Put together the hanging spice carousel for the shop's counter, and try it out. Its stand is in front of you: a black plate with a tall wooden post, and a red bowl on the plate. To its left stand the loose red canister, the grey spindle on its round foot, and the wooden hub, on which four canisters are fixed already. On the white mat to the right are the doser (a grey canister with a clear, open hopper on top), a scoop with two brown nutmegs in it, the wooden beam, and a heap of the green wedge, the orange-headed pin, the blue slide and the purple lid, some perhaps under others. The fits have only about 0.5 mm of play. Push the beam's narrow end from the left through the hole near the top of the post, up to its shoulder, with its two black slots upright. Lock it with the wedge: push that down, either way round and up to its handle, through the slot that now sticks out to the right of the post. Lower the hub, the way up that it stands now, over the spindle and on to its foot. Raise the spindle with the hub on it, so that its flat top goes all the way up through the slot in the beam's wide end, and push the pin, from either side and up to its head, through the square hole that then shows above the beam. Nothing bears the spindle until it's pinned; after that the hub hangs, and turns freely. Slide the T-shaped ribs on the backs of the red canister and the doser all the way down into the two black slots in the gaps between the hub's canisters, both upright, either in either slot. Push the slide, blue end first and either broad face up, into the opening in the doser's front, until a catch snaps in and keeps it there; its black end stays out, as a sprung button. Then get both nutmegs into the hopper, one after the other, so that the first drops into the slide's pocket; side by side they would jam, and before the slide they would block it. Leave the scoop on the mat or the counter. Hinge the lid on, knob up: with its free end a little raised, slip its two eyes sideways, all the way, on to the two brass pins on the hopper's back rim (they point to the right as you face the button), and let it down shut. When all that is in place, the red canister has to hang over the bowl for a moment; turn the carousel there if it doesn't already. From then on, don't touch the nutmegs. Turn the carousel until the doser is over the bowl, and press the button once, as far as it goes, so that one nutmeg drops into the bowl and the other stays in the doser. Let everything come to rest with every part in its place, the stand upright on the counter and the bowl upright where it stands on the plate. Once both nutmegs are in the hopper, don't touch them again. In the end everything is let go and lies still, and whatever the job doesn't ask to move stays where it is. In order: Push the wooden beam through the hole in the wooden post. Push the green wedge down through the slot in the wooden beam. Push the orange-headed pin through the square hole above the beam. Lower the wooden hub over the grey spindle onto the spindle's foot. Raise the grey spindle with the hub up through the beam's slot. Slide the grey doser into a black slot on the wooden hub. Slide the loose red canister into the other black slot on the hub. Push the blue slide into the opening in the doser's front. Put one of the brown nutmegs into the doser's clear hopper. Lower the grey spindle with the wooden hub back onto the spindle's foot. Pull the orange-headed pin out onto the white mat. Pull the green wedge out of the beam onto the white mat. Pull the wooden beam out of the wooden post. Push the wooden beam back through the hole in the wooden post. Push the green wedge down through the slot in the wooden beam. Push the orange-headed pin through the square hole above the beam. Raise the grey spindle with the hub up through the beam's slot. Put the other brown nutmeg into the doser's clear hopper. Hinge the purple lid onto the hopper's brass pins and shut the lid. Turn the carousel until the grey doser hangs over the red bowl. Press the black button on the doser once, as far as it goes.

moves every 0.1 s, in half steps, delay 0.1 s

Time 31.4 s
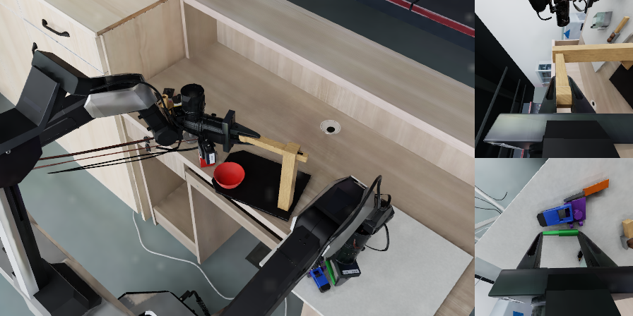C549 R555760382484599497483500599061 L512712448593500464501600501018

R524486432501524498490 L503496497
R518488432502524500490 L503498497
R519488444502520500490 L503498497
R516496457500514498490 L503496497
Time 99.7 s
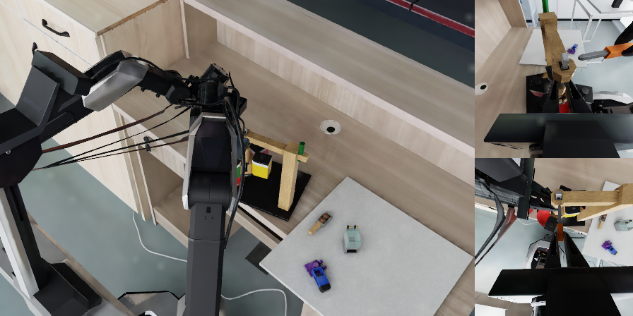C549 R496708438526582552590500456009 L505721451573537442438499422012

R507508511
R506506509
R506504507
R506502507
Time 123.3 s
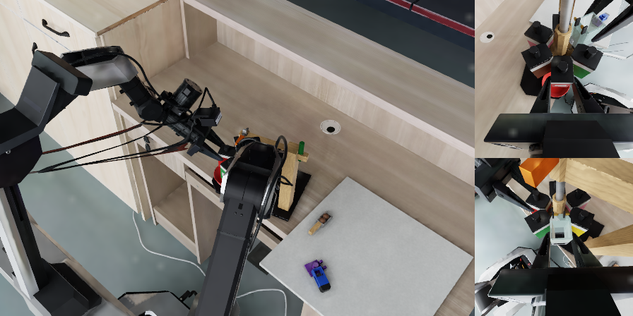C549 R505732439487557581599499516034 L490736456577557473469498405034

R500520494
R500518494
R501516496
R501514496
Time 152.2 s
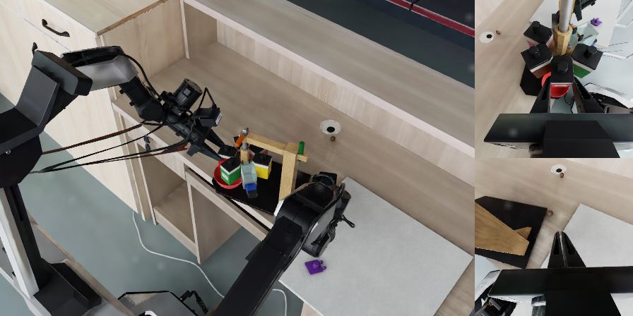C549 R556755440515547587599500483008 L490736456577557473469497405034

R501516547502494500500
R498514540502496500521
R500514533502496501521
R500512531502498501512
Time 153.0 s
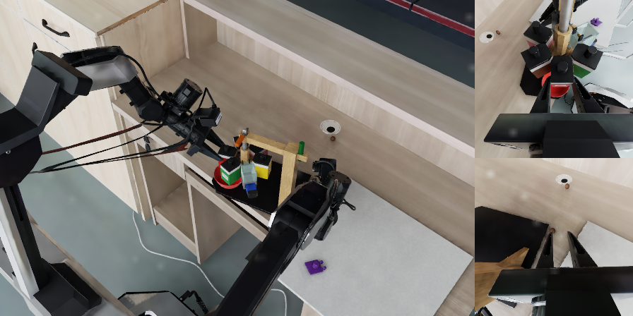C549 R556757453511544589599499488024 L490736456577557473469497405034

R500508515
R500508515500498500500
R499508513
R500508506
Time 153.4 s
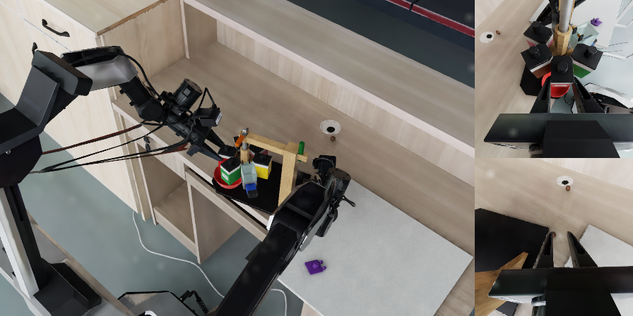C549 R556757456511543590599499489024 L490736456577557473469497405034

R498508500
R500506500
R500506500
R500506500
R500504500
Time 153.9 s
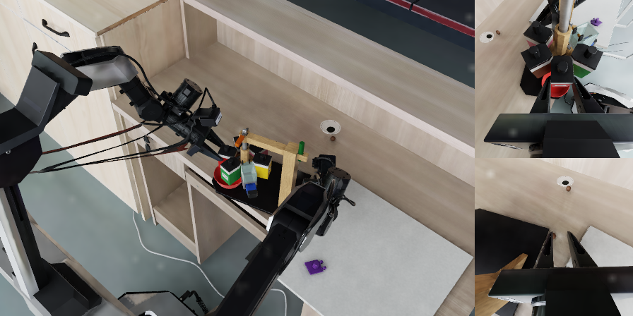C549 R556758456510543589599499489024 L490736456577557473469497405034

R500504498
hold
hold
R494510508498496500500
R489516515496492501500
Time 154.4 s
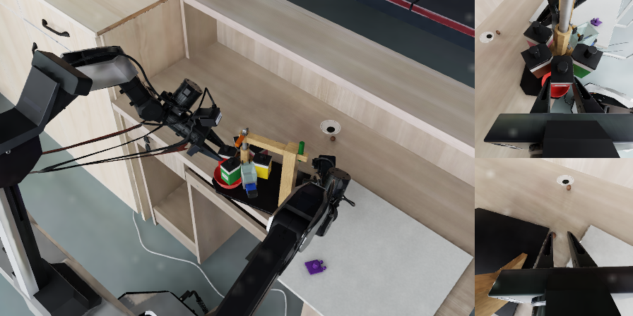C549 R556758456510544589599499489024 L490736456577557473469497405034

R489514513498492500500
R488512511498494500495
R490514509498494500495
R490512511498494500500
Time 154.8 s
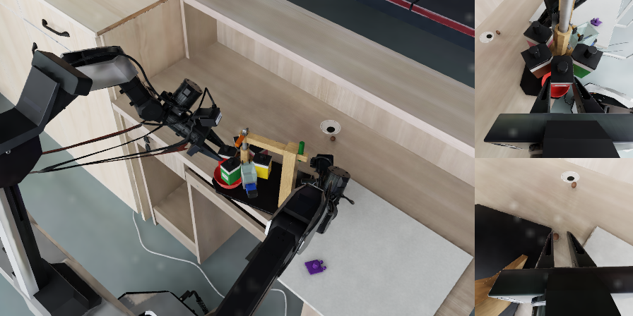C549 R554761459506546589600499494020 L490736456577557473469497405034

R492512510
R495510505
R496510501
R496512501
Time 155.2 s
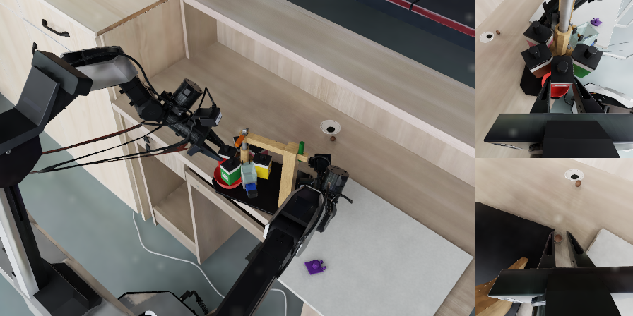C549 R554763460505546588600499495020 L490736456577557473469497405034

R499510502
R498506500
hold
hold
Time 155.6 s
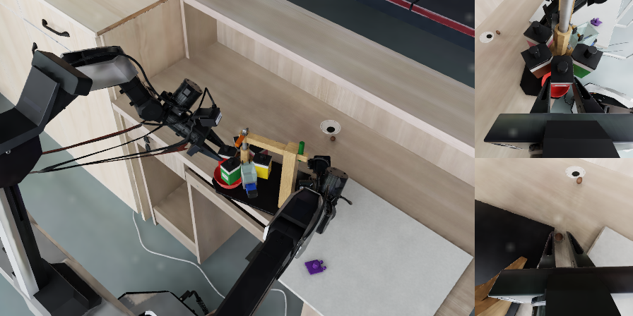C549 R554764460505546588600499495020 L490736456577557473469497405034

hold
R498504500498498500500
R498510500
R498512500
R500514500
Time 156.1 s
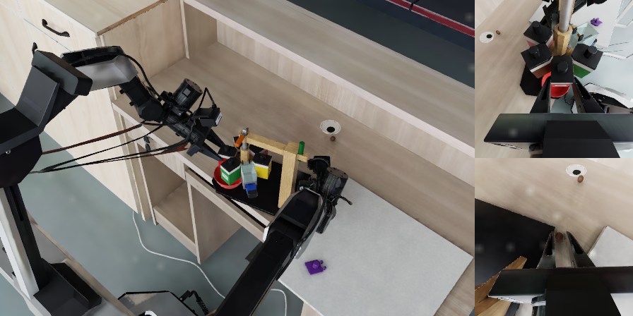C549 R553765460504547588600499496020 L490736456577557473469497405034

R498510499
R497510497
R497508497
R497508497
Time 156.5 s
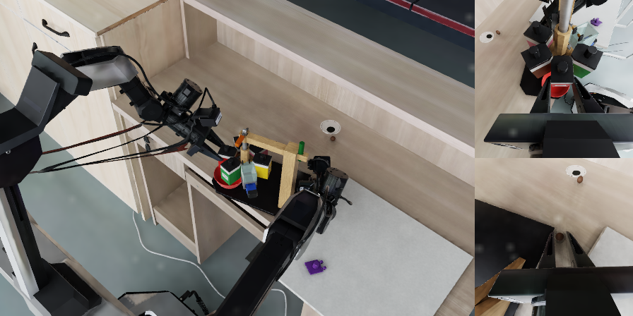C549 R554765460504546589600499496020 L490736456577557473469497405034

R497508497
R498508499500500500492
R498508499500500500492
R500504498500500500495
hold
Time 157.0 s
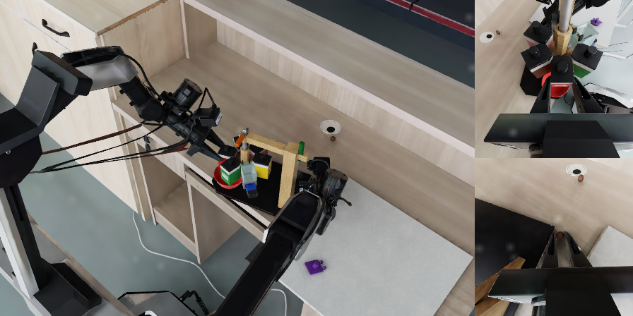C549 R553766460504546589600499496015 L490736456577557473469497405034

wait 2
R500502498498500500494
R500502498498500500494
R500500500498500500495
R500500500500500500504
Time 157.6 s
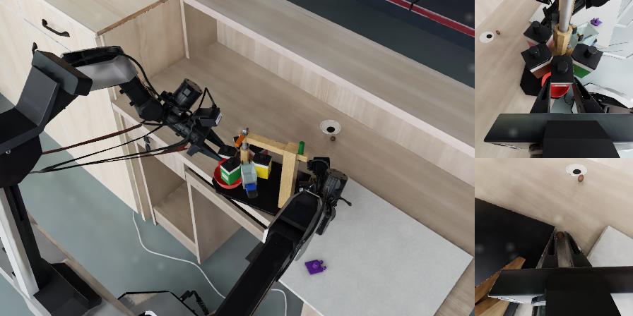C549 R553766460504546588600499496014 L490736456577557473469497405034

hold
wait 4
R506480492
R513462484
R520440456
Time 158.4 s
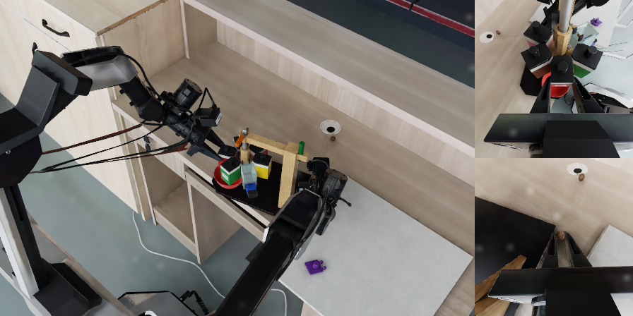C549 R553766459503547588600500497014 L490736456577557473469497405034

R531420435
R525420428503502497500
R514428433503500495500
R498442435
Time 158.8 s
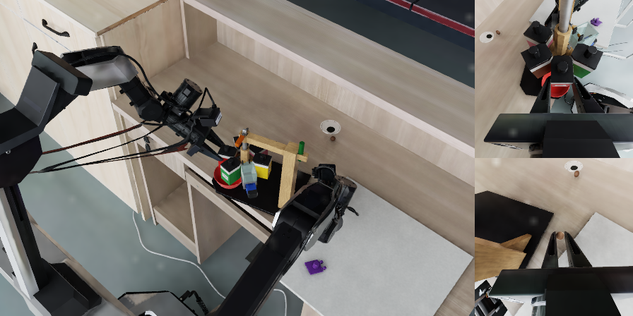C549 R554759446502550587600501498014 L490736456577557473469497405034

R498458457
R492456461501498498500
R480452453501494496500
R474448445501494498500
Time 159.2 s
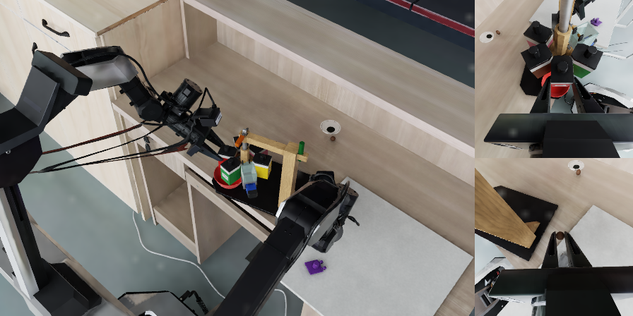C549 R550754436499551586600501500014 L490736456577557473469497405034

R489454466
R482452476503498495500
R465448476501496496500
R450442471499494496500
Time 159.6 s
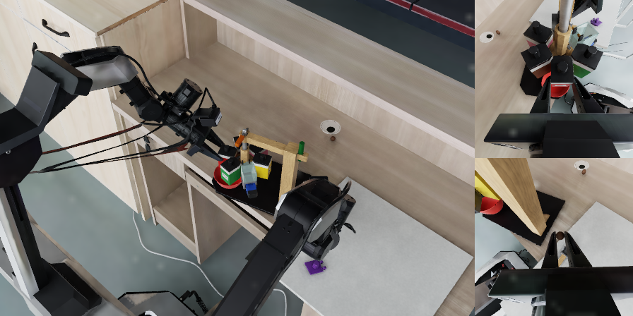C549 R543748426496553585600501503014 L490736456577557473469497405034

R464448486503494495500
R451438484503492495500
R429428472499490496500
R406416478497488497500
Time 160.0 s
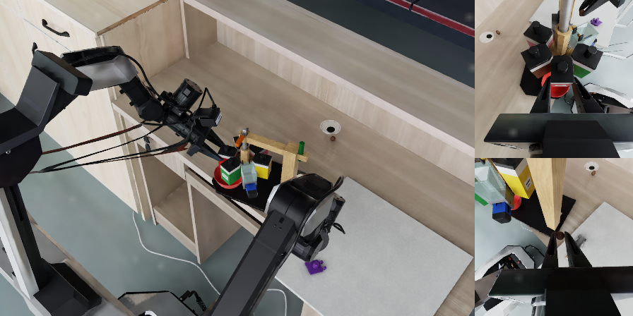C549 R531741420492556583600502509014 L490736456577557473469497405034

R402408496501488496500
R417422523503490495500
R433438544503492497500
R443448551503494497500
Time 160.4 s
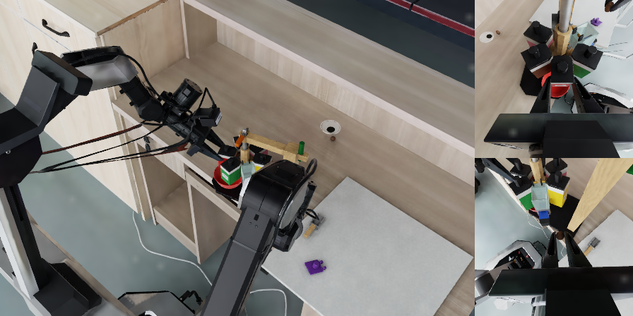C549 R515730421487558580599501515014 L490736456577557473469497405034

R463458542505494497500
R472468544505496497500
R481480546
R481484546
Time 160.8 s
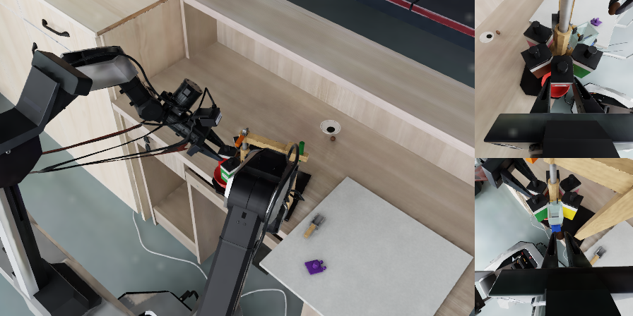C549 R509726429487558580599500517014 L490736456577557473469497405034

R483492537504496499500
R488494528
R496496526
R498496525
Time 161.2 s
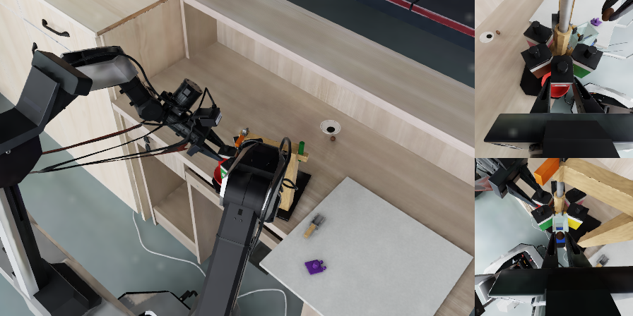C549 R506726433485558580598500519014 L490736456577557473469497405034

R500496523
R499496521
R499496521
R501494520
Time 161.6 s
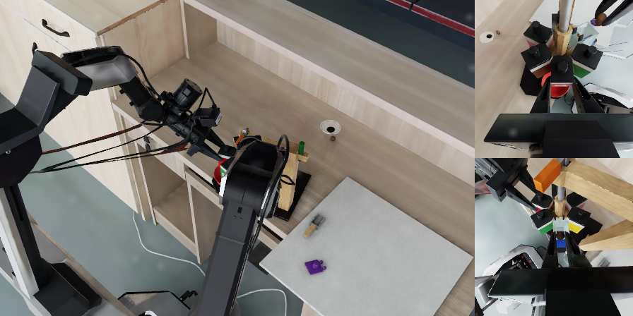C549 R505727436485558580598500518014 L490736456577557473469497405034

R500494518
R501492514
R502492510
R504492507
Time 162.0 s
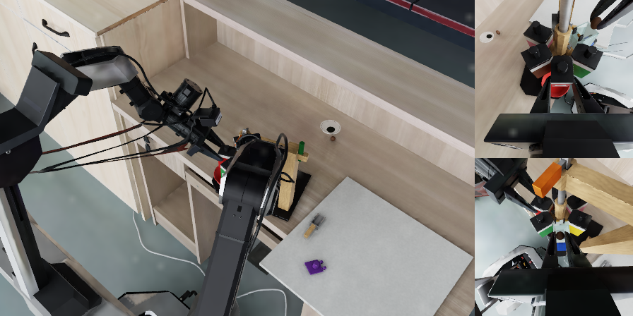C549 R505727438485558580598500519014 L490736456577557473469497405034

R504490507
R504490507
R504490507
R503492505
R503494503
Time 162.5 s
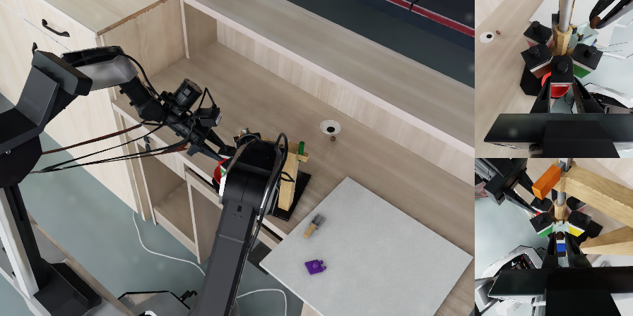C549 R505727438485558580598500518014 L490736456577557473469497405034

R500496502
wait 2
R501504504
R503508505
R503510505
R502514501
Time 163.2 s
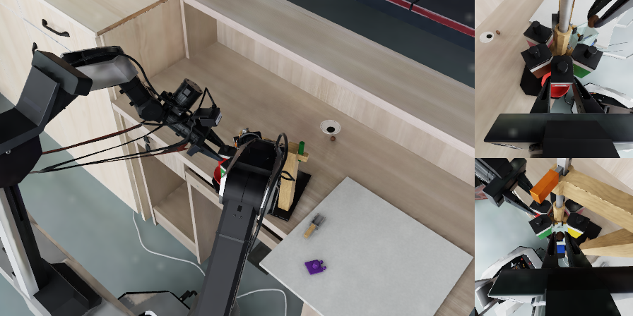C549 R505727439485557581598500518014 L490736456577557473469497405034

R502510500498500500509
R502506500
hold
hold
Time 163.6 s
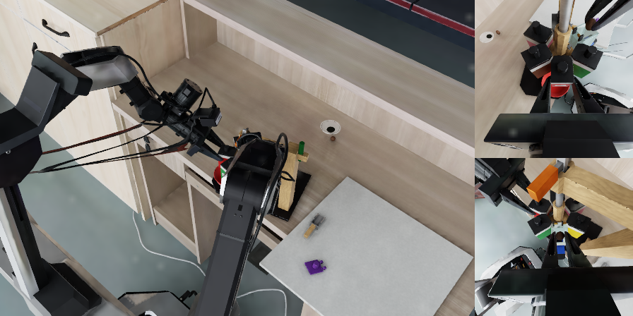C549 R505727440485557581598499518014 L490736456577557473469497405034

hold
R502504500500500500514
hold
R500502498498500500496
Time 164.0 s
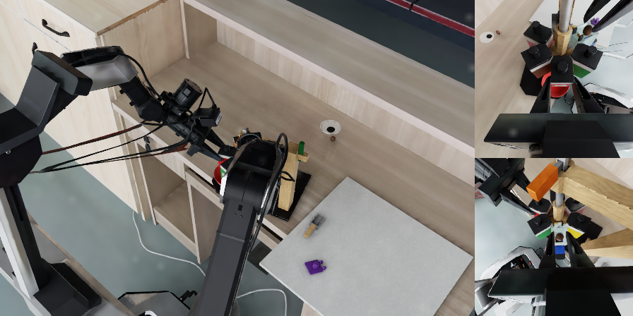C549 R505728439485557581598500518023 L490736456577557473469497405034

R500500498500500500490
R500500500500500500494
hold
hold
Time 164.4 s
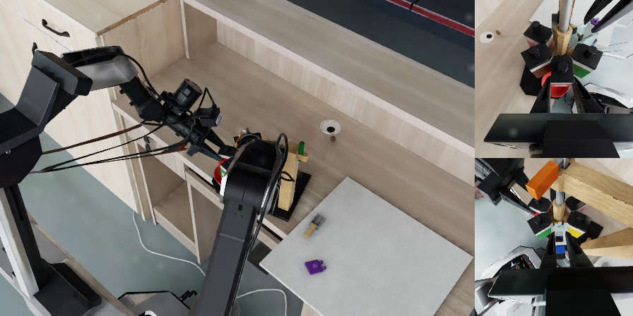C549 R505728439485558580598500518017 L490736456577557473469497405034

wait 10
R498476482498504500500 L500500500500500500515
R495454462496508501500 L500500500500500500515
R493440456498508499500 L500500500500500500513
R483442473496514499500 L491466504500504494500
R470452487490520500500 L482436511500506492500
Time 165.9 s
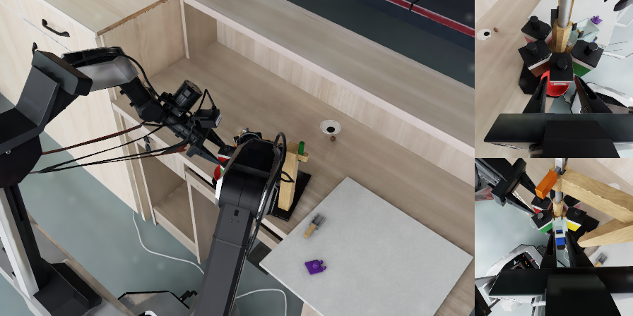C549 R506722434490561579599501512017 L489737456576558472468496405047

R462462495490516500500 L479426516500506492500
R461460500490520500500 L507424513500514485500
R464454505487526499500 L531428500497524480500
R469462508494514500500 L532452502498516484500
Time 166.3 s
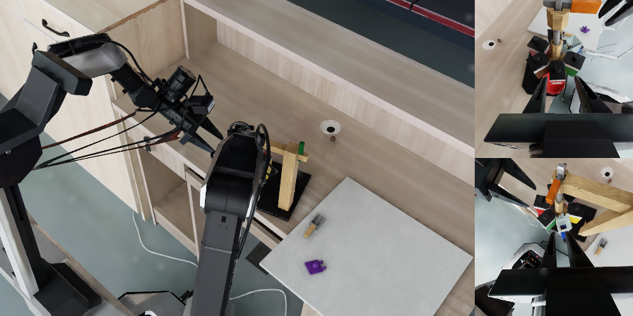C549 R500717431506570571600501491017 L488724455577552462458495409048

R475462516494514500500 L532468504499516486500
R486468518484528500500 L534476498496522484500
R487460532484528500500 L537484501498520482489
R487464538488520501500 L532490502498516484489
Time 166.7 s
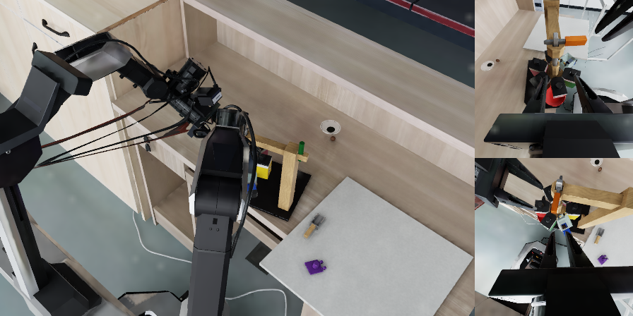C549 R498709434517576563597500474017 L494719454576544451447497415043

R496478532490516500500 L523496502499512488493
R498488525490514500506 L516498504500508492492
R497492521492512500506 L511496503500506494493
R497494519494508500500 L509492504500504494500
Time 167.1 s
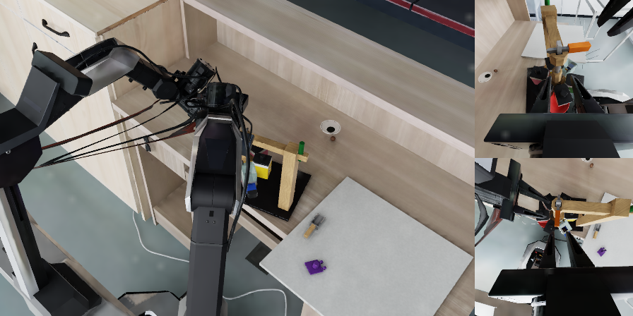C549 R498705438522580556593499465021 L497720454574540446442497418032

R498496515494508500500 L507492504502504493500
R499496513494508500500 L505494505502504493500
R497496513496506499500 L507494504500504494500
R497498513496506501500 L505494505501504496500
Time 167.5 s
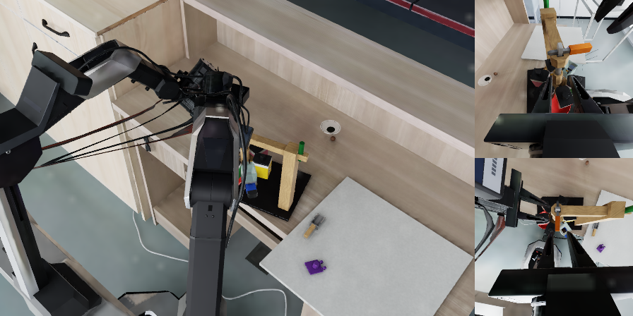C549 R498703441526582551591497458023 L498720454574538444440498420030

R496500509496504501500 L505494503501504496500
R498502507 L505492503503502495500
R497504503 L503494503
R498504500 L503494503
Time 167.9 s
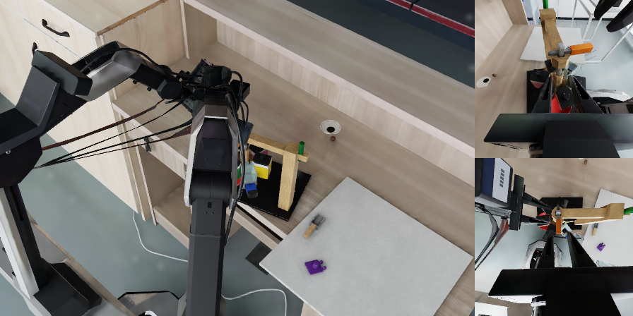C549 R498703442526583550590497457023 L499720454573538443439498421030

L503492503
L503492503
L501494504
hold
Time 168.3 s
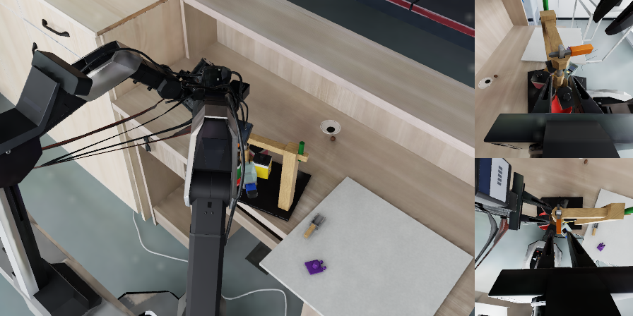C549 R498703442527583549590497457023 L499719454573537443439500421030

hold
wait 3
L509506494
L517508487500498500500
L519510485
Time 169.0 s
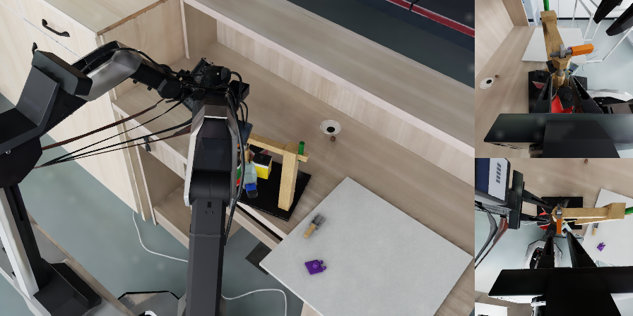C549 R498703442527583549590497457023 L499720455574537444439501421030

L518510481
L515506484496498501500
L513506486
L513506484
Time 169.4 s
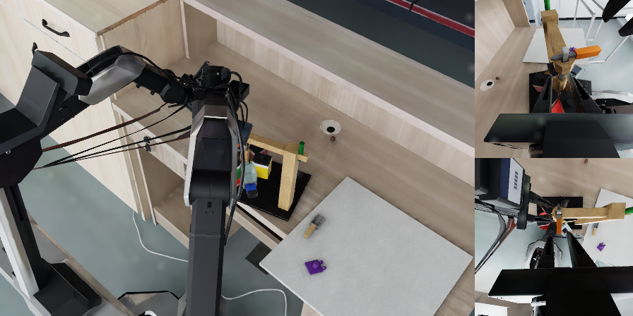C549 R498703442527583549590497457023 L503720453575536445440503420030

L511508485
L509508485
L510504489
L508502492499498502470
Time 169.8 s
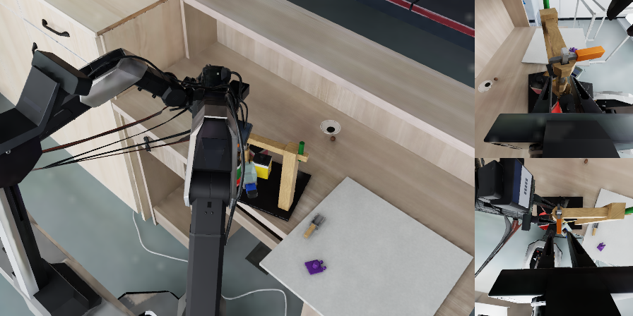C549 R498703442527583549590497457023 L504722452575537444440502420030

L506502492499498502470
L504500493497498503484
L503500495499498502489
L503500495499498502489
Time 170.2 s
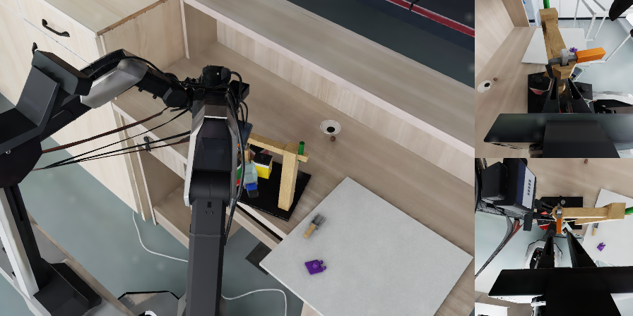C549 R498703442527583549590497457023 L504722451575537445440501420012

L505500495498498500489
L505500495
L503500495
L503500495
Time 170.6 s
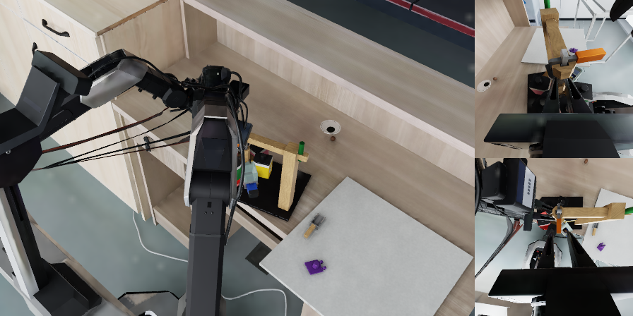C549 R498703442527583549590497457023 L504722451575537445440501420012

L503500495
L503500495
L503500495
L503498495
L503498495
L503496495
L503496495
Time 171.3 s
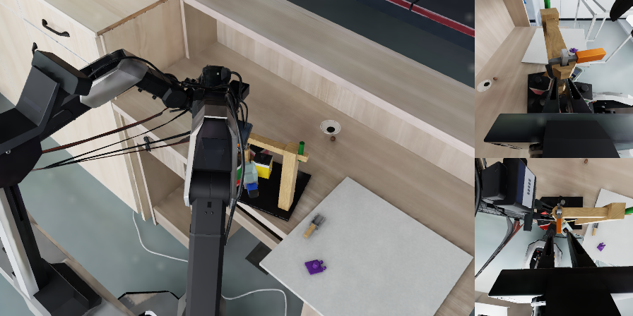C549 R498703442527583549590497457023 L504722451575537445441501420012

L503492495
L503492495
L503494495
L503494495
L503494495
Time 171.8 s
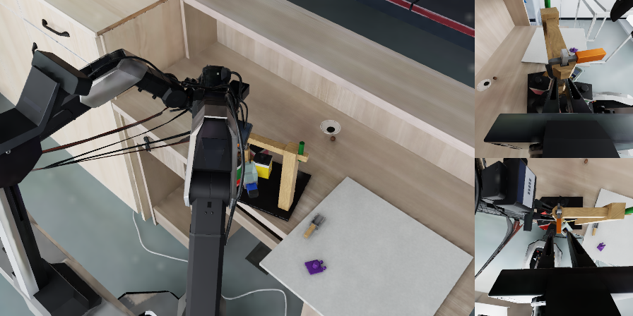C549 R498703442527583549590497457023 L504722451575537445441500419012

L503494495
L503494495
L503494495
L503496495
L503496495
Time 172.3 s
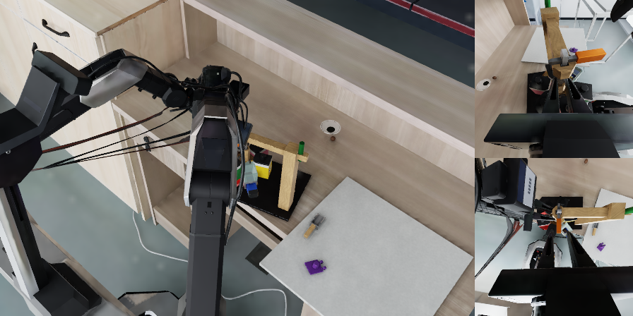C549 R498703442527583549590497457023 L504722451575537445441500419012

L501494496
L501492496
L497492495
L495494495
L497492497
L497492497
L497492497
